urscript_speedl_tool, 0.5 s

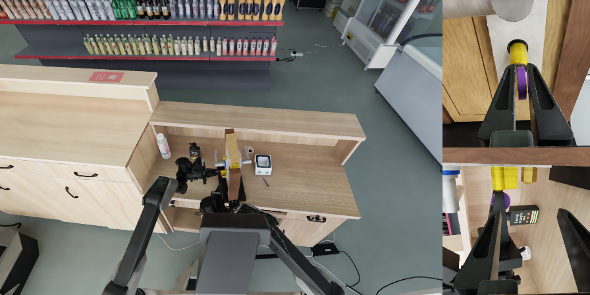R -5 849 469, 21 25 95, 9 96 -27, 47. L -19 839 560, 99 1 12, 12 3 -99, 9. Camera 1013, 0 76 65, 100 0 0

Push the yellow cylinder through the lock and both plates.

speedl(in_tool([0.000, 0.000, 0.000, 0.00, 0.00, 0.00]), a=5) # right
rq_move(140) # right
speedl(in_tool([0.001, 0.000, 0.027, 0.00, 0.00, 0.00]), a=5) # left
rq_move(233) # left
